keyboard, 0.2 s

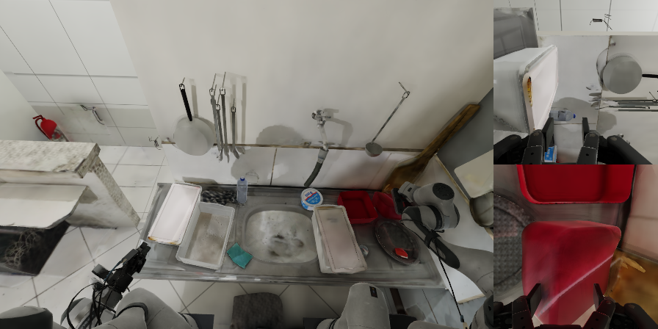R 816 1028 619, 18 91 37, -2 -37 93, 69. L -414 965 369, 42 -1 91, 0 -100 -1, 40. Camera 1162, 1 76 65, 100 -1 0

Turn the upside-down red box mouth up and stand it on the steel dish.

R> r5 w4 k1 x1
